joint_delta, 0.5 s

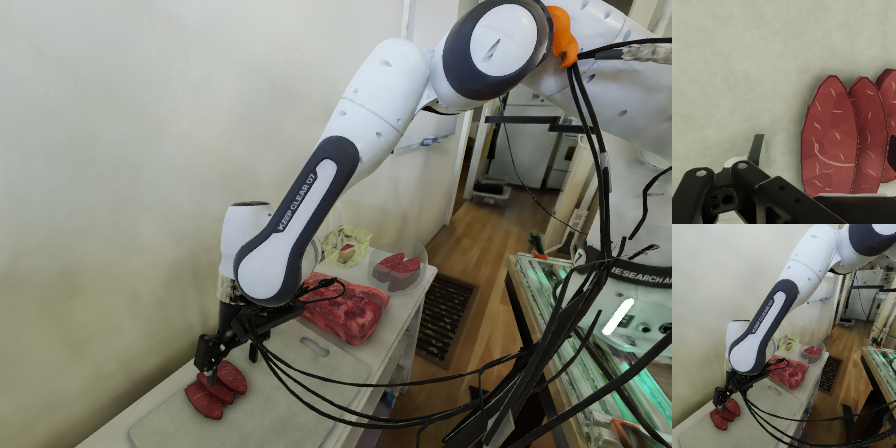R joints 12 62 11 -89 9 158 26, 644 286 28, 6 26 -96, 29 92 27, 88. Camera 322 562 523, 33 -85 -41, -93 -36 1

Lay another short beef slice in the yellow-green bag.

R501505499509487503493499
